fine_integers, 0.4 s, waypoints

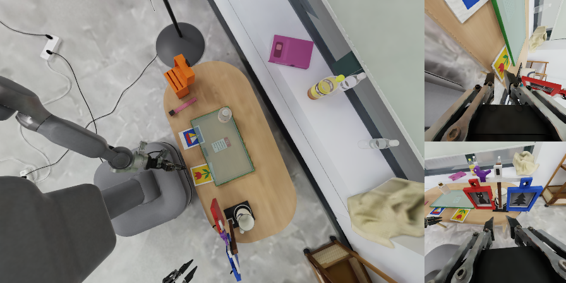R 167 -343 213, 81 15 -57, 19 -98 0, 29. L 237 29 48, 66 -48 -58, 40 -43 81, 21. Camera 411 54 841, 2 6 -100, 93 -37 0
16692,-34270,21270,-26975,-2615,-14145,2917,23709,2897,4811,20561,9090,5907,2056

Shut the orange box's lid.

16693,-34268,21272,-26981,-2623,-14149,3040,28364,11553,8666,22923,4190,4750,1989
